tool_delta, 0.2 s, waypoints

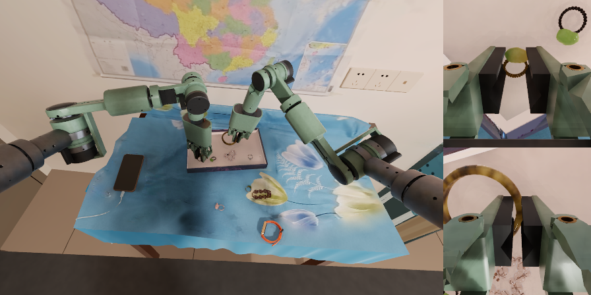R 73 655 557, -11 97 21, 98 14 -13, 5. L -68 663 471, 0 100 0, 87 0 -50, 15. Base. Head 0 52. Camera 690, 2 79 61, 100 -2 0

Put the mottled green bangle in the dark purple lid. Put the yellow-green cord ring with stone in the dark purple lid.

R498499507500500500514 L500500503500500499511 B500500500 E500500
